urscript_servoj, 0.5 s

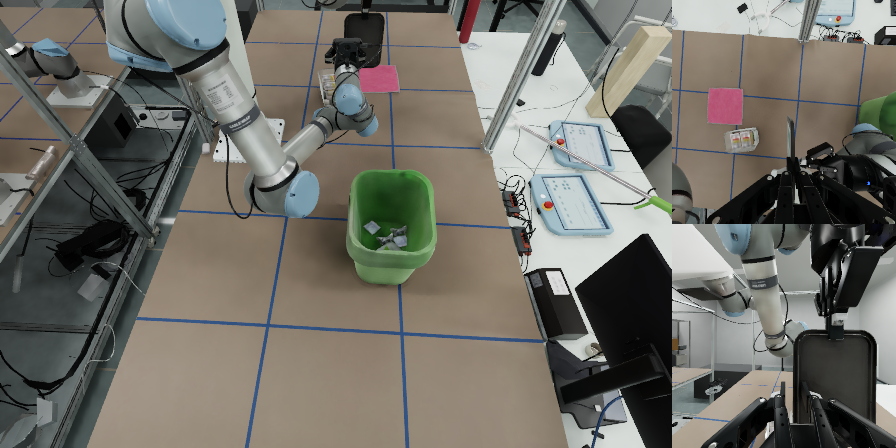R joints 36 -50 84 19 118 28, 388 36 403, -8 100 0, 100 8 0, 28. L joints -50 -166 -106 -32 -123 -55, 452 53 493, 0 1 -100, 8 -100 -1, 6. Camera 425 -1125 1021, -4 57 -82, 100 5 -1
servoj([0.6299, -0.8708, 1.4648, 0.3332, 2.0647, 0.4814]) # right
rq_move(172) # right
servoj([-0.8792, -2.8885, -1.8522, -0.5599, -2.1435, -0.9681]) # left
rq_move(236) # left

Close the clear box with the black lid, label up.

servoj([0.6348, -0.8781, 1.4674, 0.3400, 2.0676, 0.4858]) # right
rq_move(0) # right
servoj([-0.8789, -2.8897, -1.8503, -0.5610, -2.1437, -0.9713]) # left
rq_move(255) # left
